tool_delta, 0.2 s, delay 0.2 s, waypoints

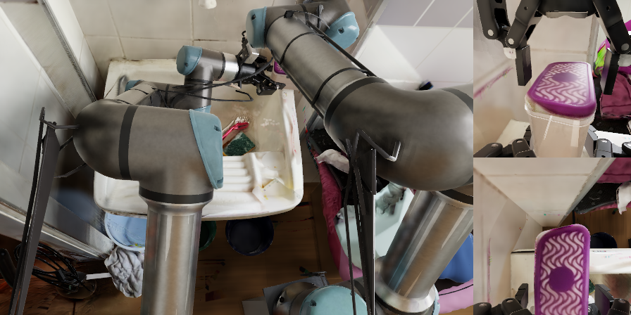R 229 757 632, 0 100 0, 3 0 -100, 77. L 213 818 632, 88 43 20, 22 0 -97, 59. Camera 862, 9 91 40, 99 -10 0

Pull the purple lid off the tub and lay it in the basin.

R500500503500500500501 L499500500500500500460
